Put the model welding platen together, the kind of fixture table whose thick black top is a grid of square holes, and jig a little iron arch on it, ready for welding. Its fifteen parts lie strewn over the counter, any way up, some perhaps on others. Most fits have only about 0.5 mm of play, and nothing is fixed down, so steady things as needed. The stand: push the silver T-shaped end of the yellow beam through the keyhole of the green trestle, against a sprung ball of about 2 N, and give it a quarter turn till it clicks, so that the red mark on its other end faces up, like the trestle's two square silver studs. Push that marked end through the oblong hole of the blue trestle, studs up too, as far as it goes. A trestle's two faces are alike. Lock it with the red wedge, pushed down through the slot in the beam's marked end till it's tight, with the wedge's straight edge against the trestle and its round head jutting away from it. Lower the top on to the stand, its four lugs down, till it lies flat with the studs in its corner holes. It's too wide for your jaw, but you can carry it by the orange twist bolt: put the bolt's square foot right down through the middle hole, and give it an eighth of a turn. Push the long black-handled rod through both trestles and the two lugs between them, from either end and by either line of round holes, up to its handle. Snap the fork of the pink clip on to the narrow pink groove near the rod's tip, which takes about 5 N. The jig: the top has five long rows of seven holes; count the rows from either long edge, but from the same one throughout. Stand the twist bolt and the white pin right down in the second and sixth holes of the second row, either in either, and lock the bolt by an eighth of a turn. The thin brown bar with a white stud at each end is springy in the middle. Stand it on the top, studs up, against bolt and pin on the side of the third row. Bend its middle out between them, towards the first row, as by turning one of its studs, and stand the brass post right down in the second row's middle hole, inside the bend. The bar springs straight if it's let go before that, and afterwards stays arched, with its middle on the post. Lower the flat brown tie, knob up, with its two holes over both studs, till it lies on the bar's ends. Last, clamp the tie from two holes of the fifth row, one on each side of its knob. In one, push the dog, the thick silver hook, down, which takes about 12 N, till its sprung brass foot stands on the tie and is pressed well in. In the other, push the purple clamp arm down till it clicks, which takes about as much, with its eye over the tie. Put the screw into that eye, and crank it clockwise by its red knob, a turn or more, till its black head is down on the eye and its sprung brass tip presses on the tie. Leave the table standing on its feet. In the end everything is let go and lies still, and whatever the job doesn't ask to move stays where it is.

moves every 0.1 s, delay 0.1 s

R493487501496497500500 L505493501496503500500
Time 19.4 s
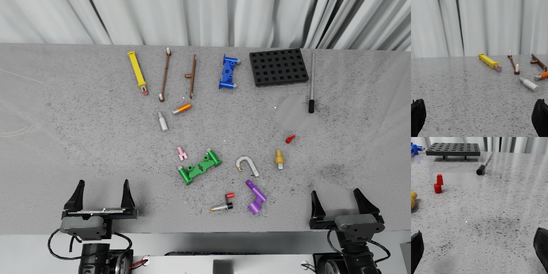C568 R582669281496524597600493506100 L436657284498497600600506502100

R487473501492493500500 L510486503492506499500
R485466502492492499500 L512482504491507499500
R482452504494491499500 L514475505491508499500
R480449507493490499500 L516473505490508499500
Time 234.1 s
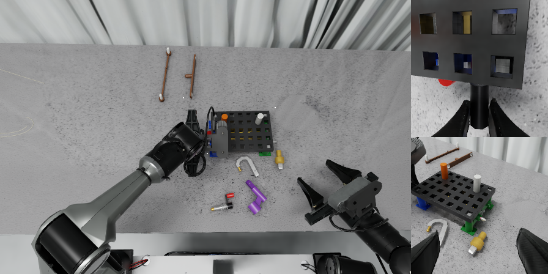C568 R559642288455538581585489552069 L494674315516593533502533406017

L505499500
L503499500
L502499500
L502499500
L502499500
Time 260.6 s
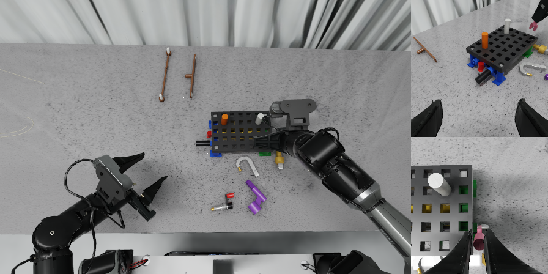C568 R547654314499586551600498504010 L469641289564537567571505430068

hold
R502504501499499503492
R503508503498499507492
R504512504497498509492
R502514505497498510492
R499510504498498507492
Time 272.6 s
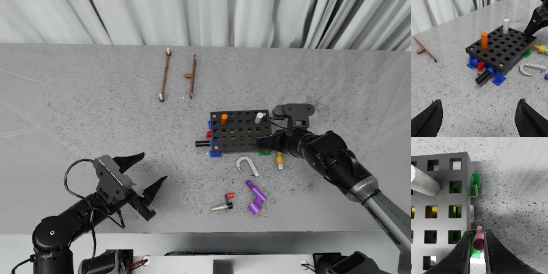C568 R547666318487586549599511507010 L469641289564538566571504429068

R500498500501500500514 L510504502481502498500
R500498500501500500506 L511505503478502498500
R502490495 L512506503477501500500
R501481490 L513507504477500501500
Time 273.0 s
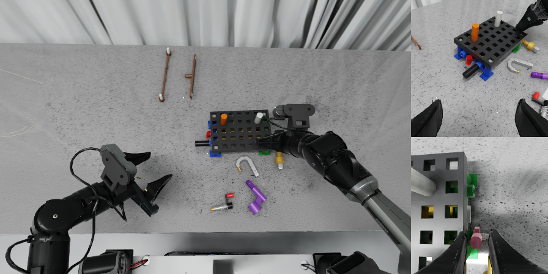C568 R548666318487586549599511507015 L473642291567550554569485429068

R509475487500501501505 L515507505477498503500
R516471486500502501505 L515507506477497504500
R528474490500504502522 L515507508480495506500
R537480493500506502519 L515506510483494507500
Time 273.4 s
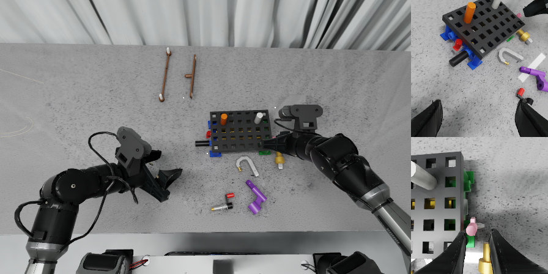C568 R552660314488586550599511505029 L479645293565565539571468437068

R534486495500505502509 L512504508488495507500
R535491494501505502522 L513503510490494508500
R537494492501505503522 L516503511491493509500
R537494492501505503511 L516502511492492509500
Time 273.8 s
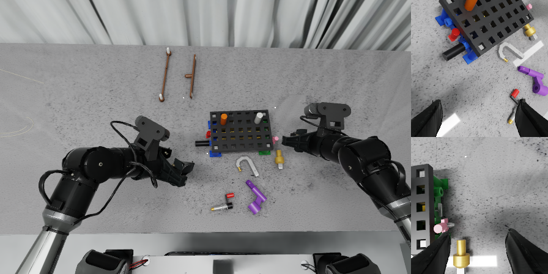C568 R565656313490585552599513498059 L486647296558576529576462447068

R535492487503503504511 L521502513494490510500
R534491483505501504510 L526501514496489510500
R526493483505500504505 L523499514499490509500
R520492482508498503500 L525497513502489508496
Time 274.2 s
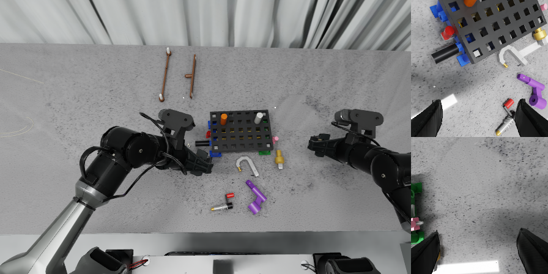C568 R578654309491581557599515494069 L496651299547585524585464461068

R516491481510497503500 L529495513504488507500
R514490481511497502500 L530493513505488507500
R511488485513497501500 L532491512507488505500
R509488487514498500500 L532489510509488504500
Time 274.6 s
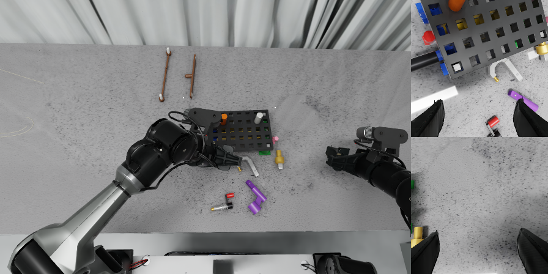C568 R585651302491574566599514498069 L509654301537589525591469473064

R508488488515498500500 L534487509511488503500
R503491495511498501500 L520484509511492502500
R501490498511499500500 L520481507513493500500
R501490497511499500500 L523479506514493499500
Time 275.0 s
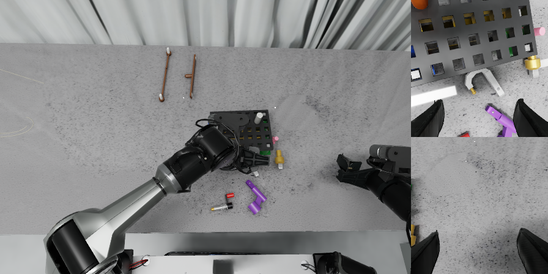C568 R589649297493566575600509500069 L521657300531591528595473483064

R504489496513500499500 L531478504515491498500
R501490500510500501500 L520477507514494498500
R499491501510500500500 L520475505515494497500
R500490500511500499500 L524473504516493495500
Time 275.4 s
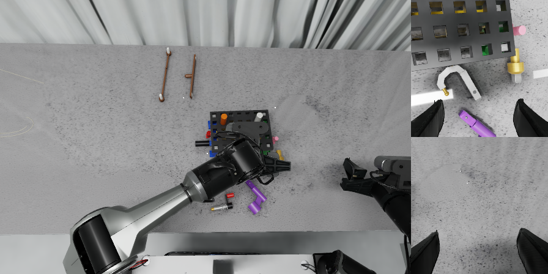C568 R591647294499558582600502500069 L531659298528590533596474490064

R503489499513501498500 L531471501517492494500
R504487500514502497500 L533477502516492494500
R503487500513501496500 L530481505516493494500
R501489502511501498500 L521480508515495495500
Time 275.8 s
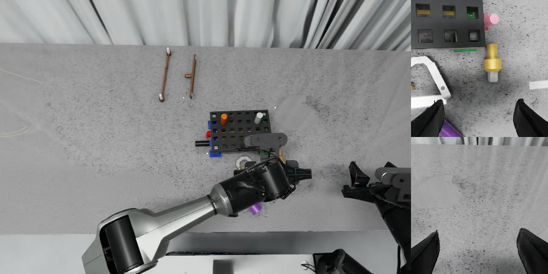C568 R594644292508546588599490496069 L544663293525588539596473498064

R499491504508500501500 L512481514514497496500
R497492506506499504500 L506479519514499496500
R497493506505499505500 L502478522514500496500
R497493506505499506500 L501475522514501496500
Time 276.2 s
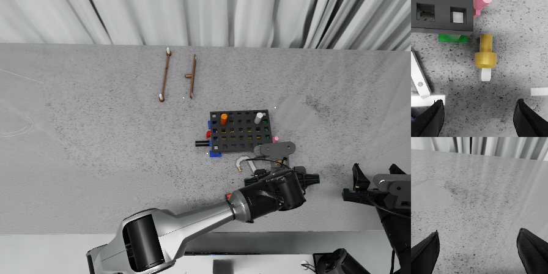C568 R595643291512541590599484494069 L548670293522589541597475503064

R496493507505499506500 L500472521514501497500
R495494507504498507500 L499470520514501497500
R494494507504498507500 L498468521514501496500
R494494507503498508500 L498467521514501496500
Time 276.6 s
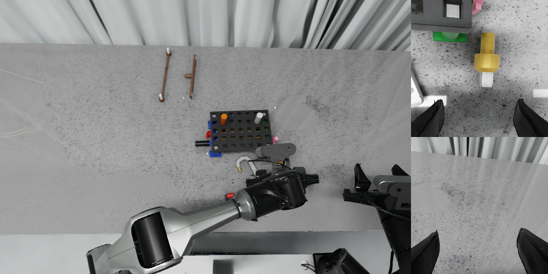C568 R596643291513539591598483493069 L549675294520589541597477504064

R494496506503498507500 L498467521514502496500
R495497505502498506500 L497467521513502496500
R496498504501498504500 L496464521514502496500
R498499502 L496462519514502496500
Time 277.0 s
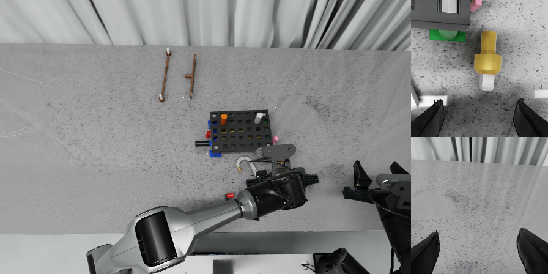C568 R595642292510538592599490494069 L549677294520589541597477504064

L496460518514502496500
L496460518514502496500
L496460518513502496500
L496460518513502496500
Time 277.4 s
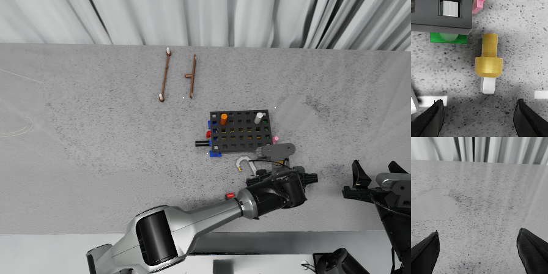C568 R594642292509538592599490495069 L549677295519589541597477504064

L496462517513502496500
L497468514511502497500
L497479511508501498500
L497491506504501500500
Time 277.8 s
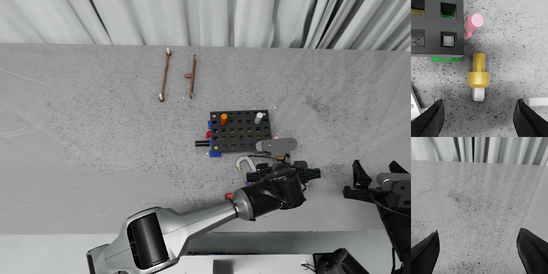C568 R595642292509538592599490495069 L549668298524584549596473500064

L499498503
L499501502
L499502501
hold
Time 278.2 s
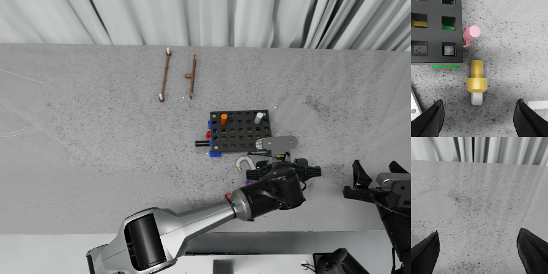C568 R595642292509538592599490495069 L549667299524583550596472499064

L502510505500501501481
L503516509500501501481
L503516509500501501490
L503519508500501501490
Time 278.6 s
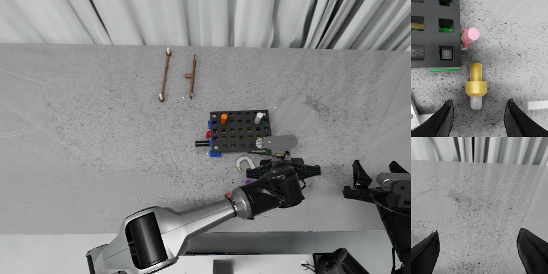C568 R595642292509538592599490495069 L549669301525583550596472499046

L503518507500500501491
L504516507500501501495
L504513505
L503511505
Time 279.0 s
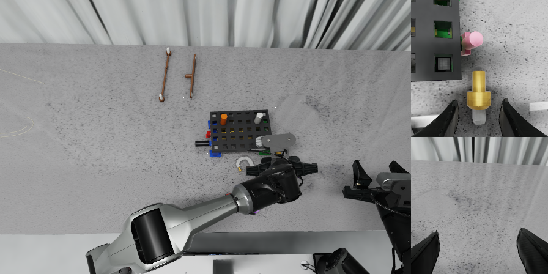C568 R595642292509538592599490495069 L550674303524583550596473498037

L503510504
L503509505
L503508504
L503507503
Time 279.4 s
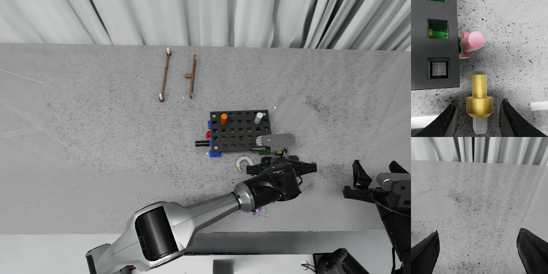C568 R595642292509538592599490495069 L550676304524583550596473498037

L503506503
L503504502
L502502502
L502501501
